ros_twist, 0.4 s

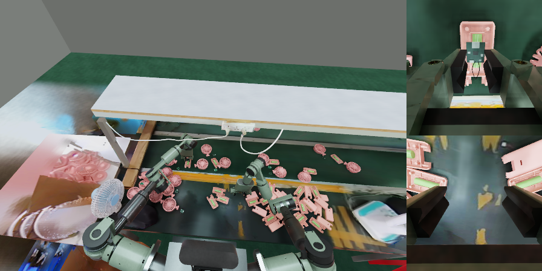R 400 -213 107, 0 1 -100, 0 -100 -1, 60. L 675 184 53, 9 0 -100, -1 -100 0, 19. Camera -57 21 1251, 64 3 -77, 8 -100 2

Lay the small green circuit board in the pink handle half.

right_twist: {linear: {x: 0.000, y: 0.000, z: 0.000}, angular: {x: 0.00, y: 0.00, z: 0.00}}
right_gripper: {position: 0.061}
left_twist: {linear: {x: -0.002, y: -0.005, z: -0.023}, angular: {x: 0.00, y: 0.00, z: 0.00}}
left_gripper: {position: 0.007}
